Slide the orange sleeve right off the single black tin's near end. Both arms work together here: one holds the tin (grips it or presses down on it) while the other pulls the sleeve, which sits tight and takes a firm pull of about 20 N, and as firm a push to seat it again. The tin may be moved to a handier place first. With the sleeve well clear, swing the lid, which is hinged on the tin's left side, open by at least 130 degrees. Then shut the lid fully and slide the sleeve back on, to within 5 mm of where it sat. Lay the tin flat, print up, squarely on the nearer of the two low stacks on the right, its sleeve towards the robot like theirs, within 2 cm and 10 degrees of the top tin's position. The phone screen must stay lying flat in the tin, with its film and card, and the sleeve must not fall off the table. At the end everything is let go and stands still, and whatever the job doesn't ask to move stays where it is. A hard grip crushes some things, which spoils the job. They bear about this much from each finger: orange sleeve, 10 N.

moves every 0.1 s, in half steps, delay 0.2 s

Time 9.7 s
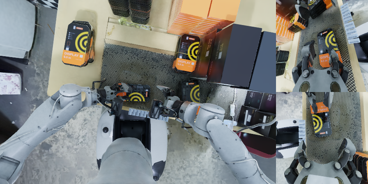C596 R514664225434573519521494598113e599606149 L489667230589546503480544413041e383607175

R447512513500492498500 L484498499520512499500
R445510513500492498500 L484500499518510501500
R439518513499490494500 L480498499524512500500
R445510510500492498500 L484498499520512499500
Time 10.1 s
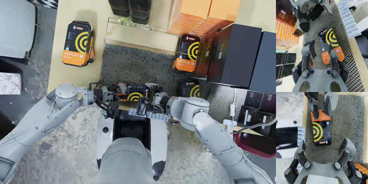C596 R503667227435575514515494599113e593612157 L486666230590544502474557422041e380604176

R445510510500492498500e474514549 L483498497518512499500
R443518510499490494500e469512556 L482498499522512498500
R449514511499492496500 L482500499518510499500
R475506506 L481500497520512499500
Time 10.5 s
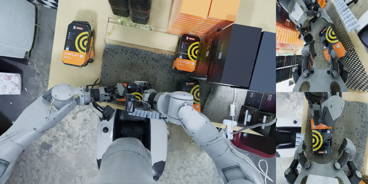C596 R492670229437577509508494600113e585618164 L483665230591542502469569435041e378602177

R496506501 L477498498528516497500
R504506499e519488515 L474498500530518499500
R504506499e521486519 L474498500530516499500
R510506500 L474498500530516499500
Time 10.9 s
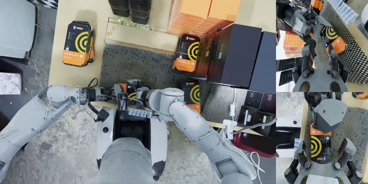C596 R486670230437577508505494600113e581619169 L479664230592540500465581452041e376600178

R510506498 L473500497530518499500
R504504499 L475498498528516499500
L478500500522512500500
L482500499518510499500
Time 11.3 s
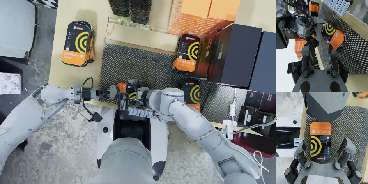C596 R487671230437578508505494600113e583618171 L475663231592539498462590477041e374597178

Re512490512 L487502498510506500500
Re512490512 L489502498508506501500
L487500498512508500500
L486500498516508499500
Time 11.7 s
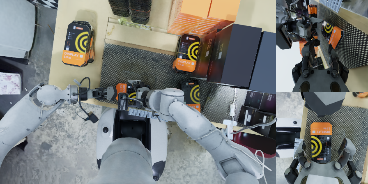C596 R487671230437578508506495600113e584617172 L472662231592538497462592490041e373596178

L486500498516508499500
L490502500508506501500
L494504501
L496502501
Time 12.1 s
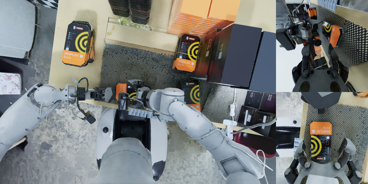C596 R487671230438578508505495600113e585617172 L470661230593538496462593501041e372595178

hold
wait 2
R493514497500500500494 L503502493
R487530494500500500494 L506500487
R480536491 L506500489
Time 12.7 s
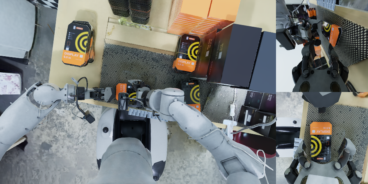C596 R487671230437578508505494600112e584617173 L470662231592538495462592502041e372595179

R478536488 L501504492
R486528490 L499502496
R493522493 L499502496
R497516496 L499502496
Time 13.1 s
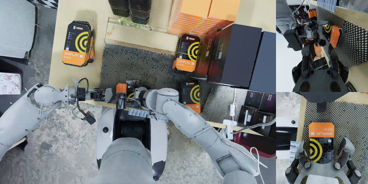C596 R484678230438578508506494600107e582618173 L470661230592538495462592503041e372595178

R497512496 L501504496
R497508496
R497504496
R497500496500498500468
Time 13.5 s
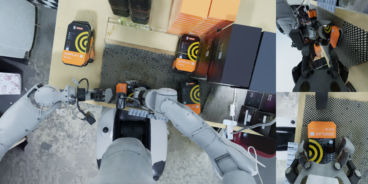C596 R484680230438578508506494600107e581619172 L470662229592538495462592502041e372595178

R497500496500498500468
R497500496500498500479
R498500498500500500483
R500500498500500500483
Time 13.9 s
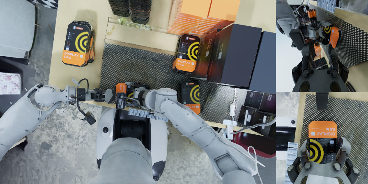C596 R484681229438578508505494600093e581619172 L470662229592538495462592502041e372595178

R500500498500500500483
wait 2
R500488500500500512490
R502476500502500524490
R513474502502500526490
R514474502502500526490e537480490
R515476504502502524490e534480494
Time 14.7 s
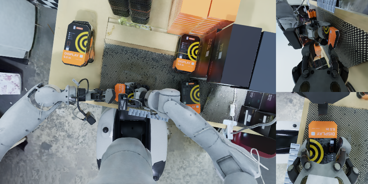C596 R483677229429570508505494600093e584618171 L470662229592538495462592502041e372595178

R514484502503502520490
R513488502503502516490
R508494501499500508490
R509494505501500506490
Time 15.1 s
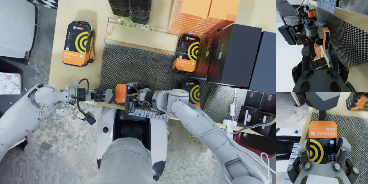C596 R484672229418556509507493600093e589615169 L470662229592538495462592502041e372595178

R507488505502502510490
R509490505502502512490
R511492502502500512490e515488505
R511492502500500510490e515488507
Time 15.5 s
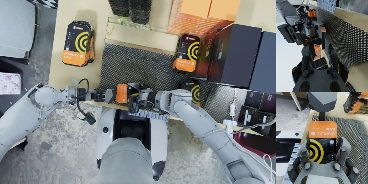C596 R485670229414550510507493600093e591614168 L470662229592538495462592502041e372595178

R509496505
R503498506
R501498504
R501498504
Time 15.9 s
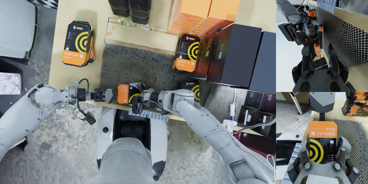C596 R486669229411545510508494600092e592612168 L470662229592538495462592502041e372595178

R501498504
R501498504
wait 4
L522504500501498504495
L542508499501498506495
L538502497
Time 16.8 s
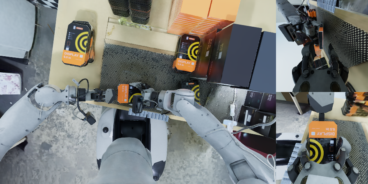C596 R486669229411545510508493599092e592612169 L471662229592539496461592502040e372595178

L529506501
L525510504
L525510502
L519508505
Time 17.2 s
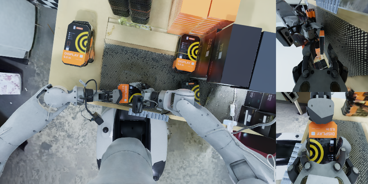C596 R486669229411545510508493599092e592612169 L478664228591541496460591502036e375598179

L513506504
L509504505502500502495
L509506505502500502495e500496514
L511504504500500500492e503496516
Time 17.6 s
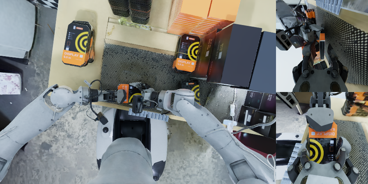C596 R486669229411545510508493599092e592612169 L482666228591541496459591502035e377601180

L509504503500500500492
L509504505502500500493
L507504503
L503500504500500500492
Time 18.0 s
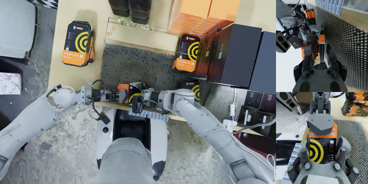C596 R486669229411545510508493599092e592612169 L484667228591541496459591502026e378601182

L499498504500500500492
L499498504500500500492
L499500504500500500493
L499500504500500500495
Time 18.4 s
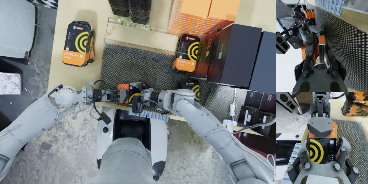C596 R486669229411545510508493599092e592612169 L485667228591541496459591503017e379601182

L499498504
hold
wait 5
R502500498500500500520 L500500502500500502495
R502500498500500500520 L500500502500500502506
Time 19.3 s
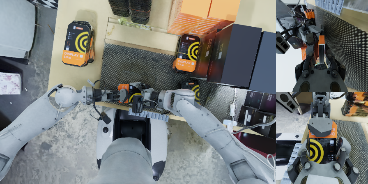C596 R486669229411545510508493599092e592612169 L485667228591541496459591502014e379601182

R500500498500500500516
L501500496
L501500496
hold
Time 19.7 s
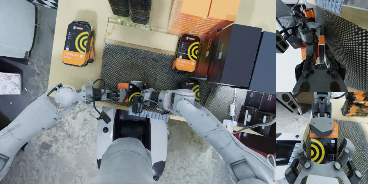C596 R486669229411545510508493599111e593612169 L485667229591541496459591502014e379601182

hold
R494506501500494512500
R486512500500488524500
R490514504498492514500
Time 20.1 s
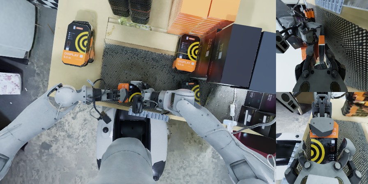C596 R486668229410543509507493600111e592612169 L485667229591541496459591503014e379601182

R497506505
R498498502500500500463
R498498502500500500463
R498500498500498500475
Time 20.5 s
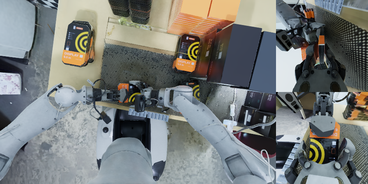C596 R485670229406535505503494600106e590614171 L485667228591542496458591502014e379601182

R498500498500498500477
R498500498500500500477
R498500498500500500478
hold
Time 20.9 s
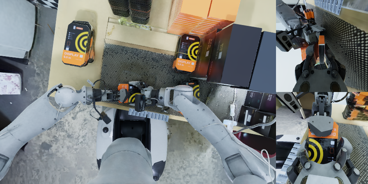C596 R485670229407535505503494600098e590614171 L485667228591542496458591502014e378601182

hold
L494496501
L490494502
L488494502
Re510490512 L488494502
R504504499e511488514 L489496504
R508504501 L491496506
R506506501 L489498506e491488508
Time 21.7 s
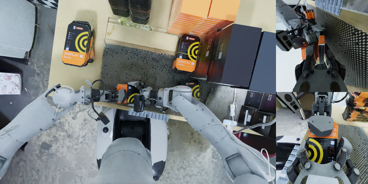C596 R483669229406534505503494600098e590613172 L483666228591542495459591502014e377600182

R506506501 L489498506e492486510
R509508503 L489500506
R509508503 L489500506
R509508503e511488514 L489500506
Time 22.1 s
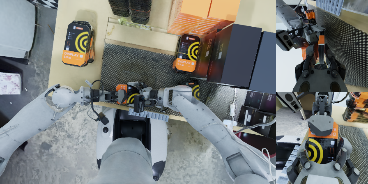C596 R483669229406534504502494600098e590613173 L483666228591541495459591502014e377599183

R509510503e511488514 L489500508
R511510502 L489500508
R511508504 L489500508
R511510504 L489500508
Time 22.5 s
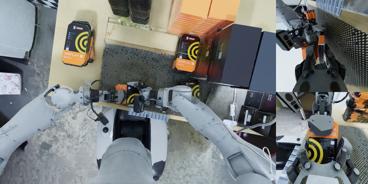C596 R483669229406534504502494600098e591612174 L483665228591541495459591502014e376598183

R511510504 L487500508
R511510504 L487500508
R511510504 L487500508
R511510504 L487500508
R511510504 L485500509
R511510504e510488512 L485500509
R511512504e511488514 L485500509
R513512504 L485500509
R513512506 L485500509
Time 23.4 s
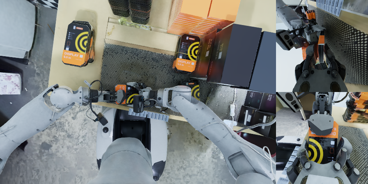C596 R483668228406533504502494600098e591612175 L482665227591541495459591502014e376598183

R515512505 L483500509
R515512505 L481500509e489486506
R515514505 L465492510e480476501
R513512506 L455488510
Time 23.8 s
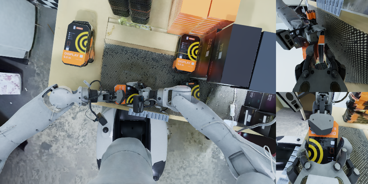C596 R482668228406533504502494600098e592611176 L481664227591540495460591502014e375597183

R505502503 L466490506
R502502502 L474490504
L476490502
L478492502
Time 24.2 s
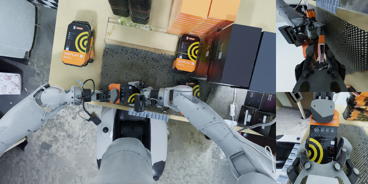C596 R484670229406535505503494600097e592610176 L475663229591541496459591502014e372593182

L484494501
L486496498
R498496502 L486496498
R500496502 L484498499
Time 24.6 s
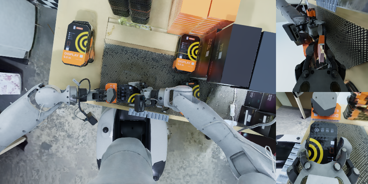C596 R484671229407536505503494600097e592610176 L472661229591541496459591503014e370591182

R500496502 L483498497
L487500498
L491502497
Re503494508 L493502497
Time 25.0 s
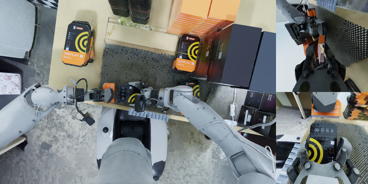C596 R485671229407536505503494600097e592610176 L469659230591541496459591503014e369590181

Re503494508 L493504497
L495504497
L495504497
L495504497
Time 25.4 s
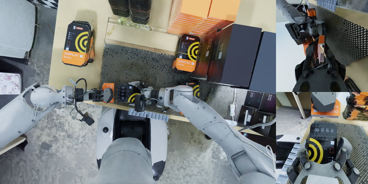C596 R485670229407535505503494600097e593610177 L469659230591541496459591503014e369589181

L497504496
L498502498
hold
hold
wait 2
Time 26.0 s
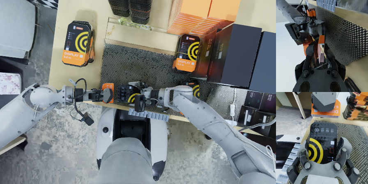C596 R485670229407535505503494600097e593610177 L469659229591541496459591503014e368589181

L486510502501500516500
L470516505502498532500
R498510500500500490490 L469510511504500536500
R498520500501498482490 L469508511506500535500
R496520499501498480490 L471508511506500535500
R494520499500498478490 L471508511504502536500
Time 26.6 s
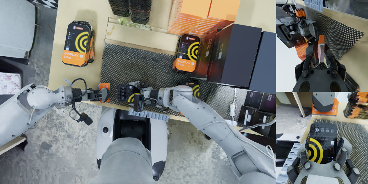C596 R485672229409540505502494600097e593610177 L462664230579561497439579502014e366585181

R491520497500498478490 L471508511504502536500
R491518497501498480490 L471508511504500536500
R491518497501498480490 L471508511502500536500
R492518499500498478490 L473508511504502536500
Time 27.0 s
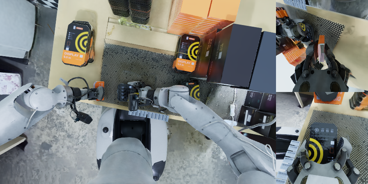C596 R485677229417555504500494600097e592610179 L454667232559581498419559503014e366582184

R492508499500500488514 L476508512504502536500e512484545
R494502499500500498511 L475508510502502536500e515482550
R504504497498506490508 L472508513504502536500
R512508498497514480500 L476508512504502536500
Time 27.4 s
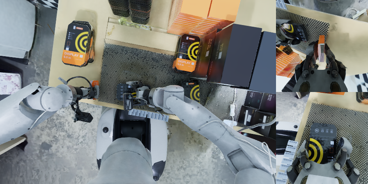C596 R484680229423564504499493600102e590611180 L447671233534594499406534503014e368581190

R506500497498508488500 L475510510502502536500
R501500496 L474510513504502536500e534478567
R502502498500500498469 L484522511504502522500
R502502498500500498469 L499534508503504506500
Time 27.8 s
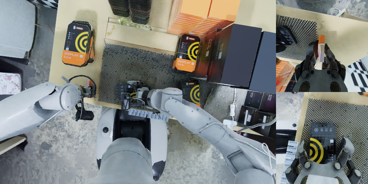C596 R485680229429570507505494600106e590611180 L440674234507600500400507503014e372580199

R500502500500500500480 L501530504
R500502500500500500483 L502520498e509492517
R502496498486500500483 L502510502e508482521
R502490498472500501483 L499504506
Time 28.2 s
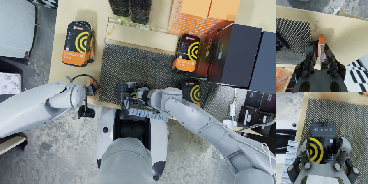C596 R485680229430571507505494600093e590611180 L439679235501600501400501504014e375579204

R501488506468500502490 L501500508502500500520
R501486508469500499490 L505498505500500500520
R501488508471502499490 L507468503500498498513e496466515
R500488510474500500490 L507438503501498496500e486446513
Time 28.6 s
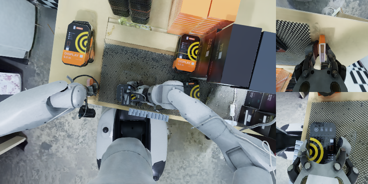C596 R485678228429570493504515599093e588611183 L438681235501600501400501504025e376577206

R500490510482500501490 L502436510504498497500
R498490511480500501490 L509450505503492491500
R497488507472500501490 L518454497501488484500
R498492511484500501490 L524470496500480478500e475488470
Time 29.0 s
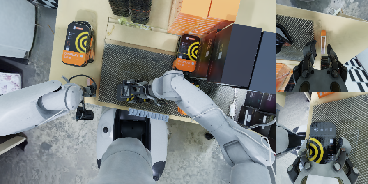C596 R485676229428567480505533594092e585611188 L439671234503600500400503501032e374571206

R497498509 L527486491500476474500e476496468
L526496487500476474500
L526496485499476472500
L528496485499476472500
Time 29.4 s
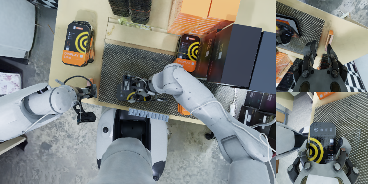C596 R485675230428564474504542591092e583610192 L444666233519598502403520487032e369569200

L526496487499476472500
Re506490511 L526496487497476472500
Re506488511 L524498488498474474500
R505500503 L526498487499474472500
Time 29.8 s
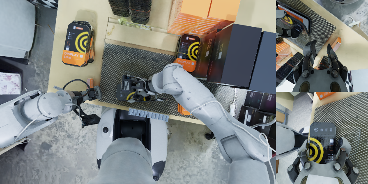C596 R485674229428564474504542591092e582610192 L450665231539592506413539470032e365571192

L526498483497476472500
L524498484498476474500
L526496485498476474500
L526498483497476472500
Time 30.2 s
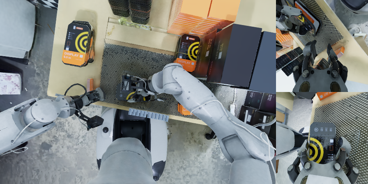C596 R485674230428564474504542591092e583609193 L456665229555582514430555455032e362571186

L524498486497474472500
L522502484496474474500
Re506490509 L522502484498476474500
Re506488511 L514504487498486486500
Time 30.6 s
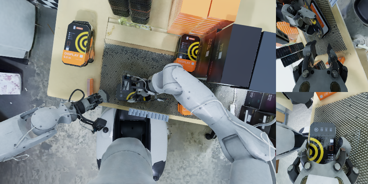C596 R485674230428564474504542591092e583609193 L462663226568569525453567443032e361573182

L512504488496488489500
L517496495499486484500
L516502489499486484500
L511502492498492490500
